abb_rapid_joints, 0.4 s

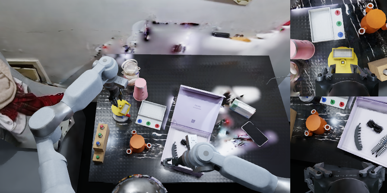R joints -13 21 -42 139 149 -30 70, 273 -143 165, 12 26 -96, 14 -96 -24, 102. L joints -10 -62 52 -59 3 11 86, 595 136 146, -4 -13 -99, -92 38 -1, 41. Camera -31 -5 1344, 49 0 -87, 3 -100 1
T_ROB_R: MoveAbsJ [-12.6,20.7,-41.7,138.5,149.4,-30.1,69.8], vmax, fine, tool0;
T_ROB_R: g_MoveTo 101.8;
T_ROB_L: MoveAbsJ [-10.0,-61.9,52.0,-59.1,3.0,10.8,85.5], vmax, fine, tool0;
T_ROB_L: g_MoveTo 41.2;

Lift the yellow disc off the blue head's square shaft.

T_ROB_L: MoveAbsJ [-12.1,-62.3,59.6,-58.3,-2.5,10.4,81.0], vmax, fine, tool0;
T_ROB_L: g_MoveTo 40.5;
